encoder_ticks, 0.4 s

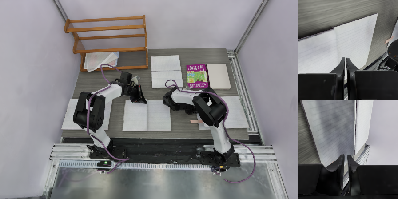R joints 44 124 78 -79 53 49, 263 -215 54, 31 -80 -51, 4 -53 85, 5. L joints -14 99 57 -22 33 -29, 307 116 61, 21 -62 -75, 5 -76 65, 0. Camera -154 23 949, 47 7 -88, 6 -100 -5
2550,3455,2938,1153,2650,2608,5,1887,3172,2694,1795,2428,1715,0

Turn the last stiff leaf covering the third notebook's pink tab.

2483,3316,2859,1218,2701,2437,34,1887,3172,2694,1795,2428,1715,0
